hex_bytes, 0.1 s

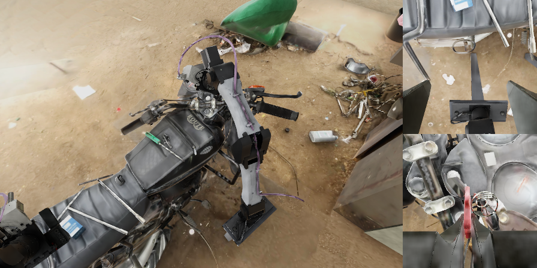R 46 702 632, -24 82 53, 27 -46 84, 6. L -407 657 38, -29 88 38, 78 -1 62, 87. Camera 960, 0 86 51, 100 0 0

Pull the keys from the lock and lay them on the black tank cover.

84979A7CD858854850FFF800800800800800800000
